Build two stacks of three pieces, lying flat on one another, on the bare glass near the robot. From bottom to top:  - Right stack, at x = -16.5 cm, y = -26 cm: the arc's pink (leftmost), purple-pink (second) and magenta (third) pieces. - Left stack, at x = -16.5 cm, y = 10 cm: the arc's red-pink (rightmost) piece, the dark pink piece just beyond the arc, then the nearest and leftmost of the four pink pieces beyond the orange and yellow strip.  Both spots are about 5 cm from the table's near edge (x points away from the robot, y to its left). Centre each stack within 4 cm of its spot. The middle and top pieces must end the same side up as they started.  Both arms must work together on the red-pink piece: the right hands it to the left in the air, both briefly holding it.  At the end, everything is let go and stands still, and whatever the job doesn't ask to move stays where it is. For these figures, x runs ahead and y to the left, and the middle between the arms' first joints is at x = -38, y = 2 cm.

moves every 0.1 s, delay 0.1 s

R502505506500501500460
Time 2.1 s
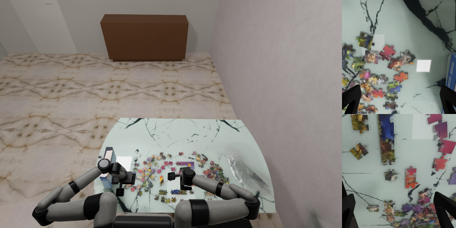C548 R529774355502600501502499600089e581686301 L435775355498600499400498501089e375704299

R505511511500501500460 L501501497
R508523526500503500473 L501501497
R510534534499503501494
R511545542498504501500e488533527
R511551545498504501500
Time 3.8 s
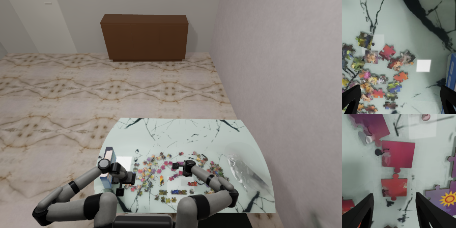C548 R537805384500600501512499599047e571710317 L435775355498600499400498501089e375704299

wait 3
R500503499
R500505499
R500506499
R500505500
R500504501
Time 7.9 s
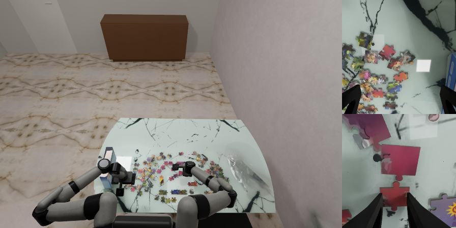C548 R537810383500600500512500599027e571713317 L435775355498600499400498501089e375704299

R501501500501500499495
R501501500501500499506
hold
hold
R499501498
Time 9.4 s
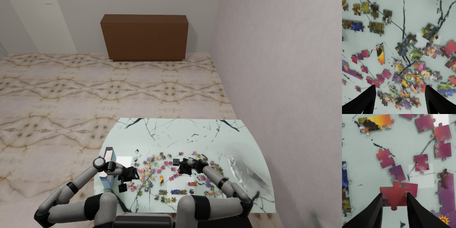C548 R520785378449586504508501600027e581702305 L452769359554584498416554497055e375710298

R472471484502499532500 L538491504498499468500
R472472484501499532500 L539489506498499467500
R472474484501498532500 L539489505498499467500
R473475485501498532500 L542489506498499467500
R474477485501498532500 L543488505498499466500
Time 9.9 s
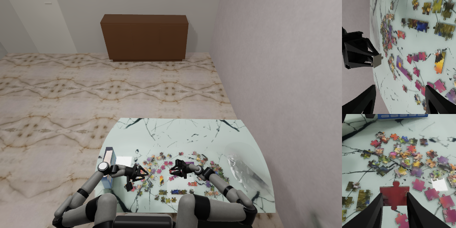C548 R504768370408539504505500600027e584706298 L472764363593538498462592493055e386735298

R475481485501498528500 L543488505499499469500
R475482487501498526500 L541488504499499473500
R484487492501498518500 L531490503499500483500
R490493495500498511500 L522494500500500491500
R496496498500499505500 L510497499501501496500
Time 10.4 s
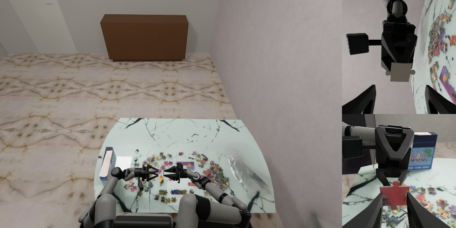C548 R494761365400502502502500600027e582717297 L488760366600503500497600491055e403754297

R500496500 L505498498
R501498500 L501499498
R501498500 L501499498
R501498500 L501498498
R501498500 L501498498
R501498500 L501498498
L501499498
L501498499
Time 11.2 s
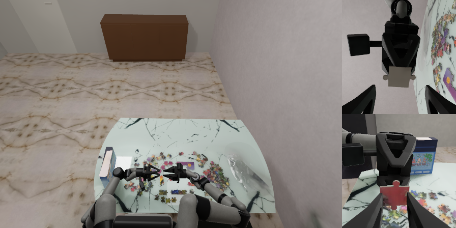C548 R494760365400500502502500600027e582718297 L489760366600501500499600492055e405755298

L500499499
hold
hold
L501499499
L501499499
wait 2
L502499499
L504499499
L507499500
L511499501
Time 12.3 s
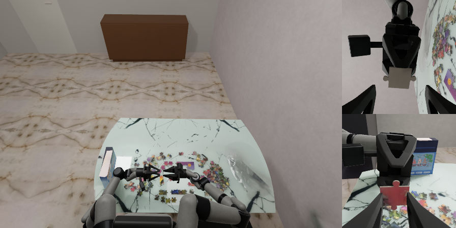C548 R494760365400500502502500600027e582718297 L490760365600500499500600492055e406756298

L513500501
L513500502
L509501502e499498503
L506501502e497497503
L502499502
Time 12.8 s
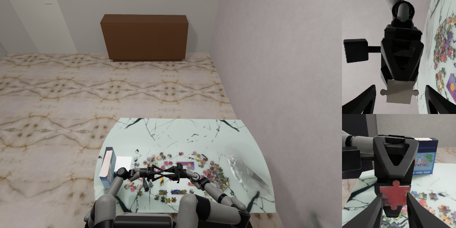C548 R494760365400500502502500600027e582718297 L495759365600499498501600491055e408756299

L500501502
L499502502
L499501502
hold
L500500501500499501495
L500501501500499501495
L499502501499499501492
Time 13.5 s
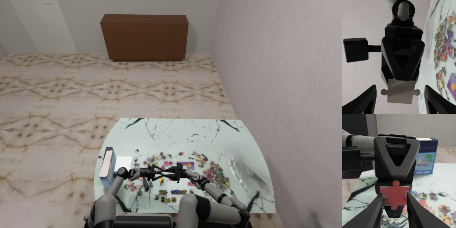C548 R494760365400500502502500600027e582718297 L495760366600500499500600491050e408756299

L500501501500500501492
L500501501500500501492
L500500500500500500492
L500500500500500500492
L500500500500499500492
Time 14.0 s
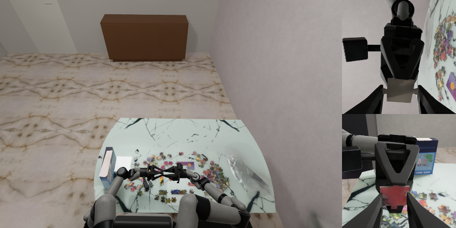C548 R494760365400500502502500600027e582718297 L495760366600500499500600491037e407756299

L500500500500500500492
L500501500499500501495
L500500501500500501506
hold
hold
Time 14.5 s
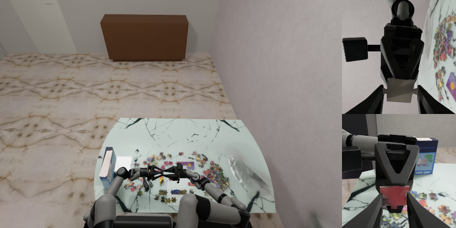C548 R494760365400500502502500600027e582718297 L495760366600500499500600491037e407756299

hold
hold
R500501500500500500540
R500501500500500500540
R501501500500500500540
R501501500500500499523
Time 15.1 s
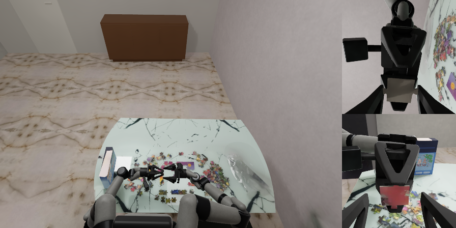C548 R494760365400500502502500600071e582718297 L495760366600501499499600492037e407756300

R501501500500500500511
hold
hold
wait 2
R506501500501499497500 L493501499
R512502501502498495500 L486502498500500502500
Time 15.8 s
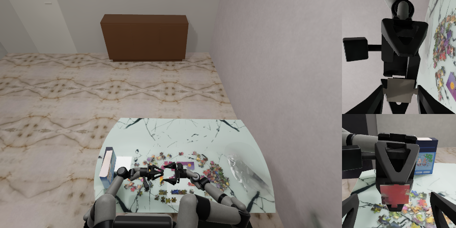C548 R494760365400500502502500600081e582717297 L495760366600501499499600491037e406755299

R515506503504496486500 L474508491501500512500
R517510506507494478500 L464512485502501521500
R513509510509491473500 L463521480502501529500
R509509511510490471500 L467526477502501533500
R503508509511489470500 L471525475502502534500
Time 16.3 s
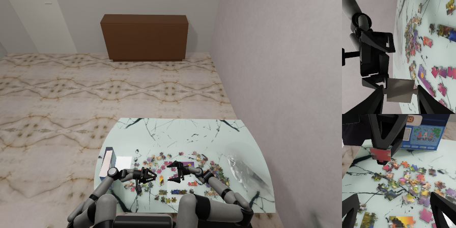C548 R501766367406532493490492599081e583710299 L482766359595532498468595493037e391744296

R500507509511489470500 L473526475501502535500
R499508509511489470500 L476527475502502534500
R495509506510488471500 L478526475502502533500
R494509507510488471500 L479529475502502534500
R494508508510489471500 L480531477503503534500
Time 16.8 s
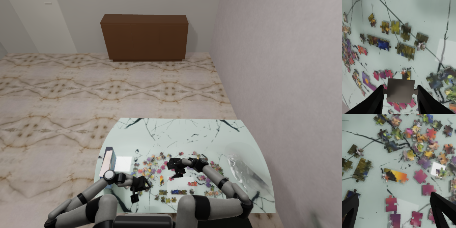C548 R504772372439579489466487593081e581703306 L470779347560580498420560496037e378726293

R492507508510489471500 L482533478504503533500
R491507509510488471500 L484535480504502533500e510515501
R491505509509489474500 L491537483503501527500e514523502
R490503508508491478500 L494538489503501521500
R493502506506494485500 L495530500503500512500
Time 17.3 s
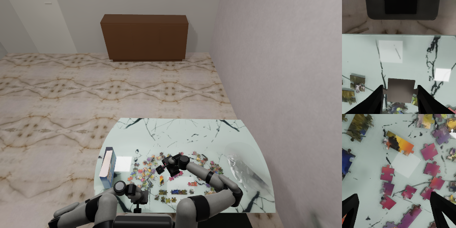C548 R502778376491600497444497583081e573703317 L461800334504600500400504501037e381729293

R496502504504496490500 L501520500501500504500
R500501502502498495500 L503509500e502497506
L502503501e499493507
L500498506
L498499509503500501500
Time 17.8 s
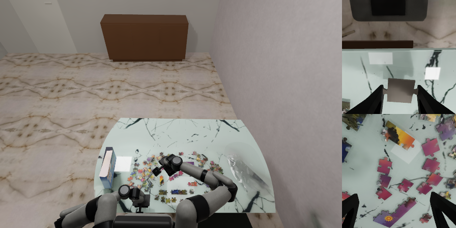C548 R501779377499600500441499581081e569703320 L462806332500600498400500502037e384733293

L499500505
L500500504
L500500504
L500500504
L499500504
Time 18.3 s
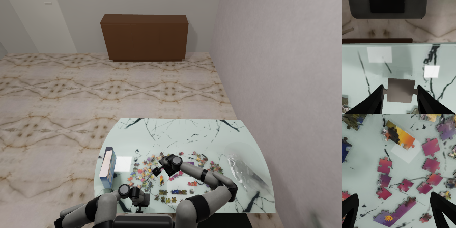C548 R501779377499600500441499581081e569703320 L461805333500600499400500502037e384733294

L499500504
L500500502
L501500502
L500500503
L500500503
L500500502
L500500502
L500500502
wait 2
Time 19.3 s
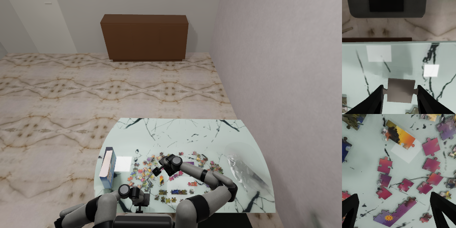C548 R501779377499600500441499581081e569703320 L461805333499600500400499502037e384733294

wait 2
R502507500500503500495
R505514499500506500495
R511532497500512500492
R515548494500517501492
R515556492499516501492
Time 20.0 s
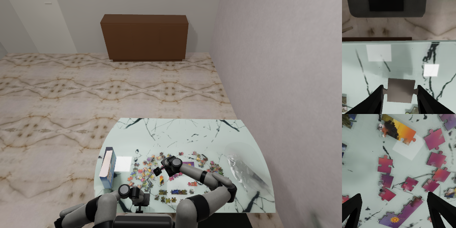C548 R506789378500600502455499589070e569707320 L461805333499600500400499502037e384733294

R512555492499514500492
R504538496500508501492
R499525496499503501492
R498511499500500501492
R497502501501499501492
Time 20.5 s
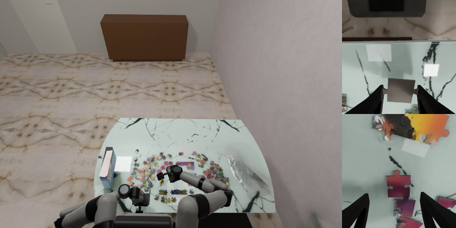C548 R510806375501600500467500595054e567717318 L461805334499600500400499502037e384733294

R497499501501499501492
R498499501501500501494
R498500501
R498499501
R498499500
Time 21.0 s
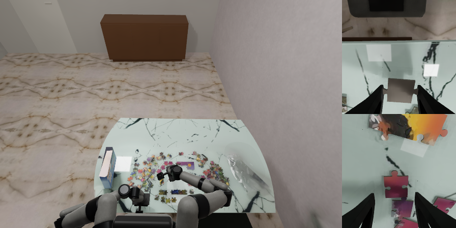C548 R510806376501600500467500594045e567717319 L461805334499600500400499502037e384733294

R498499500
hold
R498501501 L500502501
R497502500 L500504501
R496503500 L501505501
R495504500 L502504500e499491509
R497504500 L502504500e498488511
R499505499 L500502502
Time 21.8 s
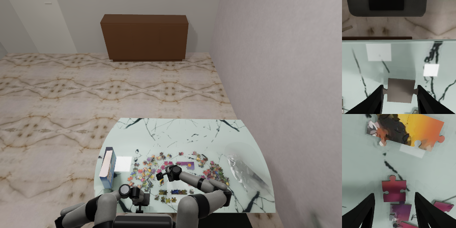C548 R508807376500600501467499594045e566718319 L461807334500600500400500502037e384732295

R500506500 L498503504
R499506499 L500503500
R499505499 L500503499e499493505
R499504500 L501502499e499491507
R499504500
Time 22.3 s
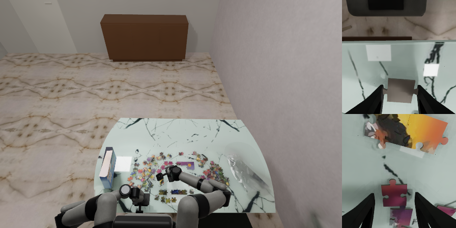C548 R509809376500600501467499595045e566719319 L461809334500600501400500502037e384730297

R499504500
R498504500
R499504499
R500500500
hold
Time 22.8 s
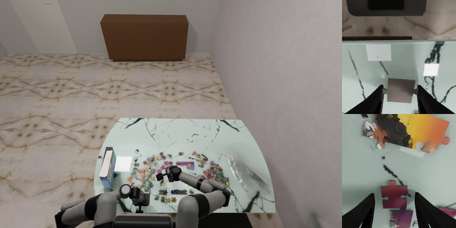C548 R508809376500600501467499594045e566719319 L461809335499600501400499501037e384729298

R500500499
R500499499
R500498499
R499498499
R499500498
R499502498
R499502499
hold
R498500499
R499500498
R499501498
hold
hold
R498501499
R499501498
R499500498
hold
hold
R499502499
R499503499
R499504499
R500500500
R500500500
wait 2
R500502500
R500503500
R501503500
R501503500
R501503500
R501503500
R501503500
R501503500
R501503500
R501503500
R501503500500500500495 L500500500500500500515
R501503500500500500495 L500500500500500500515
R501503500500501500492 L500500500500500500510
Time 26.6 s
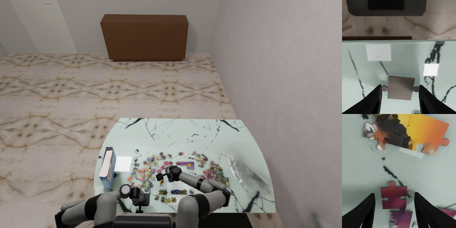C548 R508809376500600501467499594042e566719319 L461809335499600501400499501050e384729298

R500503501501501500492
R501501500501500500492
R501500500501500500492
R500500500501500500495
R500500501501500500492
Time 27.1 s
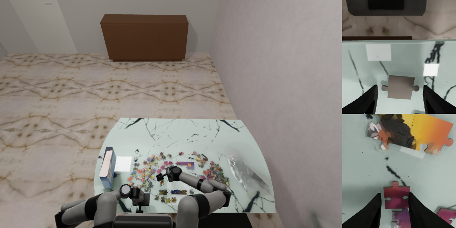C548 R509809375500600501467499594028e566719319 L461809335499600501400499501050e384729298

R500500501500501500492
R500500500500501500492
R500500500500501500492
R500501500500500500495
R500501500500500500495
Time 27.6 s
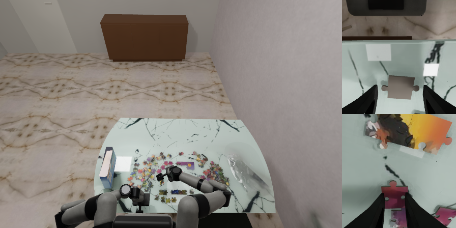C548 R509809375500600501467499594023e566719319 L461809335499600501400499501050e384729298

R500500500500500500506
hold
hold
hold
R502494498 L500500500500500500508
R504488497500501500500 L500500500500500500508
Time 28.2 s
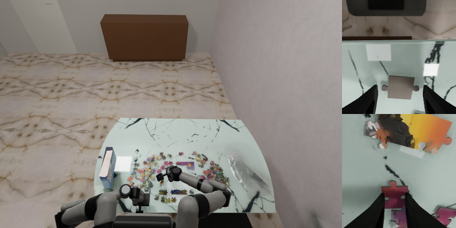C548 R509809375500600501467499594023e567718318 L461809335499600501400499501052e384729299

R514481484500503500500 L503494503500500500505
R528477475500506499500 L505488506
R542481464500508499500 L518482519e510498522
R549486460500509499500 L529481530e519503532
R552492454499509499500 L542481546501499499500
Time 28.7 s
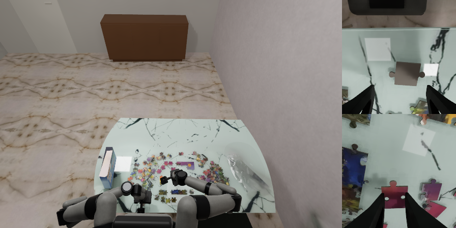C548 R521800362499600502475498597023e576707308 L466804340499600500400499502058e389729305

R552495453499509498500 L547484551
R550501451499509499500 L551488553501499498500
R548503452499509500500 L553490551e550501545
R544509457499508499500 L553493549500500498500e554492545
R537512463499507499500 L553492552
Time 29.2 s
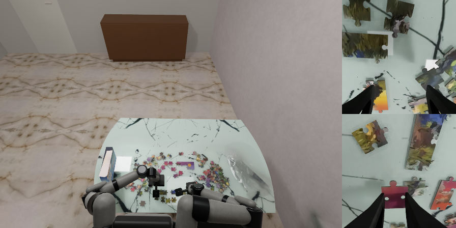C548 R546801340501600502489498599023e584692292 L487801367498600501400498497058e411734324

R521513476499504500500 L555495549
R511513487 L555499548499500498500
R506508496 L550503543e570480525
R502503498 L546505535e571473519
L531505522
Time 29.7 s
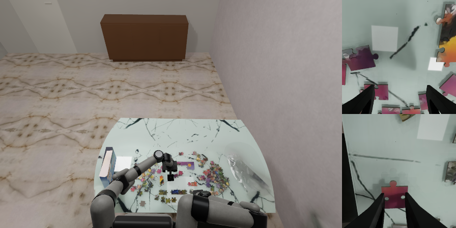C548 R551805334501600501492499600023e585689288 L506804389498600500400498495058e438729337

L522505509
L511504501
Re497498504 L505500498
Re497498504 L502499498
R500498507 L502499499
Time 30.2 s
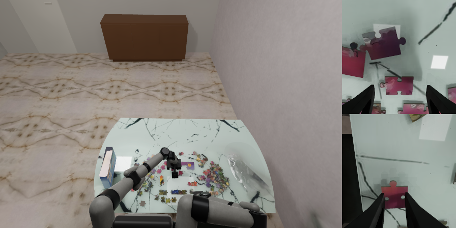C548 R551806331500600499493501600023e585688288 L513807393499600500400499496058e453724340

R499496511
R500499505 L502499498
R500499504 L501499498
R500499504 L501500498
R501499504
R501499504 L501500498
R501499504 L502500498
R501499504 L501500498
R501499504 L501499498
R500499504 L501499498
R500499503
hold
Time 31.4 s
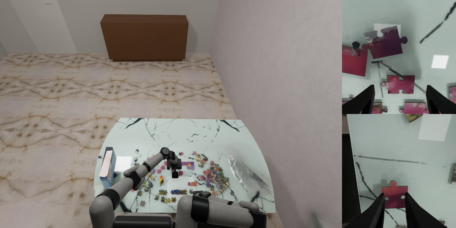C548 R551806332500600500493500600023e584688288 L513806393499600501400499496058e453724340

hold
hold
hold
hold
hold
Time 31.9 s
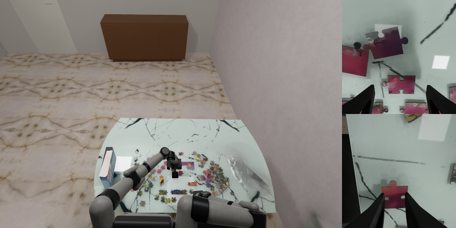C548 R551806332500600500493500600023e584688288 L513806393500600500400500497058e453723340

R500502501 L501502501
R500504501 L501503502
R500505500 L502503503
R500505499 L505502502
R500505498 L505501502
R500505497 L504502501
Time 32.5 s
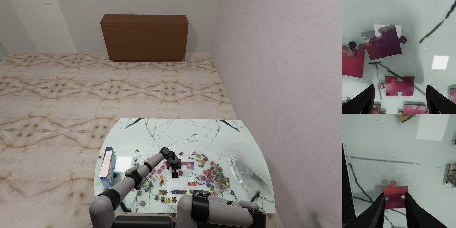C548 R551807334500600501492499600023e584689289 L513808394499600500400499497058e456722340

R500505498 L503504500
R500505498 L503504500
R500504498 L503503499
R500504498 L503503498
R501503498 L503504499
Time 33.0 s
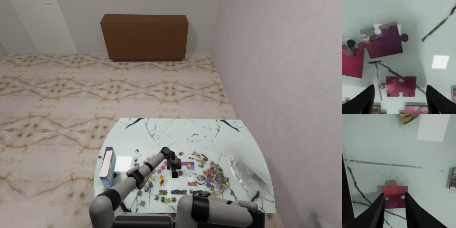C548 R550808334500600501492499600023e584690290 L513809395499600500400499497058e458722340

R500502498 L502504499
R500501498 L503503498
R500501498 L503504498
R500500500 L500500500
L500500500
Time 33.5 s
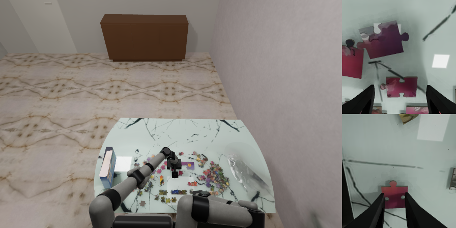C548 R551809334500600501492499600023e584691290 L513809395500600500400500497058e459722340

hold
hold
L499502501
L499504501
L500503500
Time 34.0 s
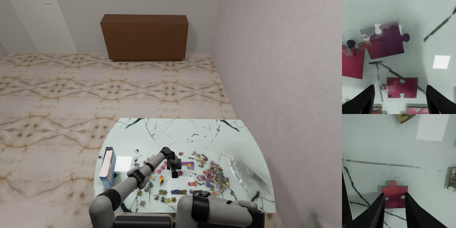C548 R551808334500600502492499600023e584691290 L513809396499600501400499497058e459721340

L501503498
L501503498
L501503498
L501503498
L501503497
L501503497
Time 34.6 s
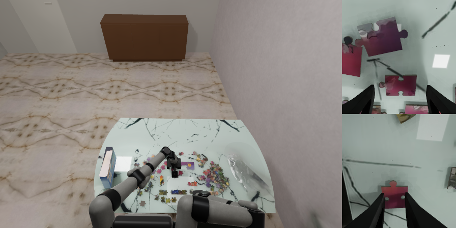C548 R551808334500600502492499600023e584691290 L513809396499600501400499497058e459721340

L502502498
L502502499
L502502498
L501503498
L501502498
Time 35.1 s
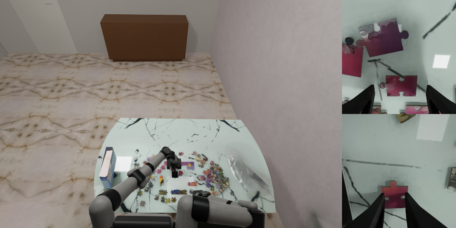C548 R551808334500600501492499600023e584691290 L513809396499600501400499498058e459721340

L501502498
L501502499
L501502499
L501502498
R500500500500500500515 L501503498500500500495
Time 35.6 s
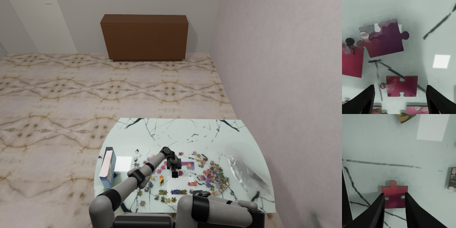C548 R551809334500600501492499600023e584691290 L513809395499600500400500498058e459721340

R500500500501500500515 L501503499500499500495
R500500500501500500510 L501503499500499500492
L499503499500500501492
L499503499500500501492
L499503499500500501492
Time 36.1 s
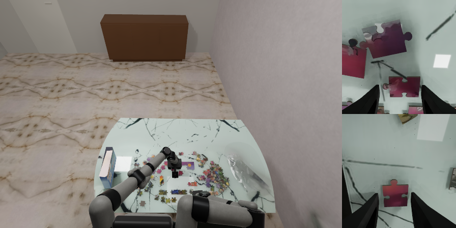C548 R551809334500600501492499600036e584691290 L514809395500600501400500498045e460721340

L498503498500500500492
L498503498500500500492
L498503500500499500492
L498503501500498501492
L498503500500499501495
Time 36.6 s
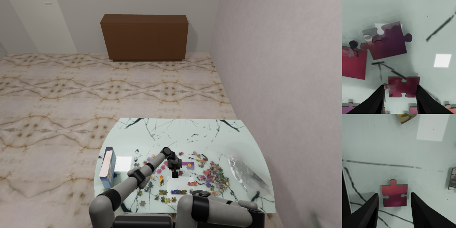C548 R551809334500600502492498600036e584691290 L514809395500600501400500498035e459721340

L499503499500499501495
L499503499500499500506
L499503499
R500500500500500500510 L496496497
R500500500500500500510 L494490495
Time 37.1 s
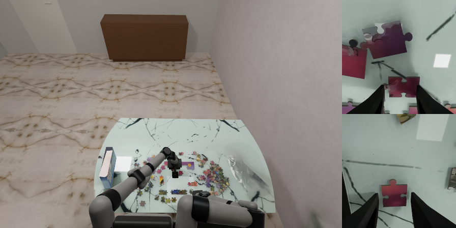C548 R551809334500600502492498600040e584691290 L514809394501600500400501498035e456722340

R500500500500500500506 L478485486
L478488492
L468492480500500503500
R498494502 L460490467
R497488505 L453489451
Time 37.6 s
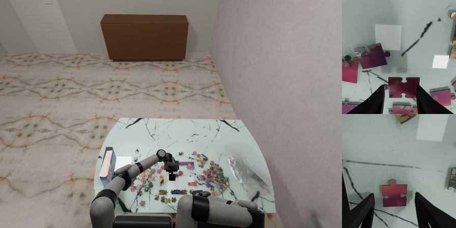C548 R550809334500600502492498600046e584691290 L507802385501600501400501499035e437722339

R486482518499498500500 L444494452499499501500
R480479529499496500500 L442496454
R469482544501495500500 L445499453
R460485551501494501500 L450499450
R458491552500493501500 L450502451500499500500
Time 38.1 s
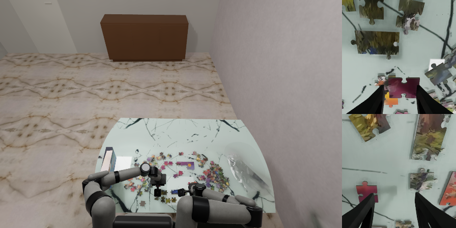C548 R539801348500600501487499599046e582694297 L482799356501600500400501500035e403716327

R463495553500494500500 L449505453
R463500552500494500500 L455509459
R460503552500494500500 L462512463501499501500
R464508545499494501500 L476513478
R467511538499494501500 L488513487
